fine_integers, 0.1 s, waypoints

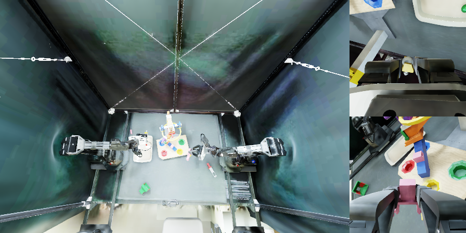R 31 -117 171, 15 88 -44, 74 -40 -54, 19. L 161 224 140, 59 -40 -70, 17 91 -38, 16. Camera -218 19 1240, 44 -2 -90, 1 -100 2
3080,-11726,17056,-19530,-7690,-6774,1945,16145,22418,13971,496,24174,-5581,1614

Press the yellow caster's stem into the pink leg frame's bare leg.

3091,-11733,17061,-19541,-7706,-6681,0,16129,22382,14000,534,24131,-5630,0
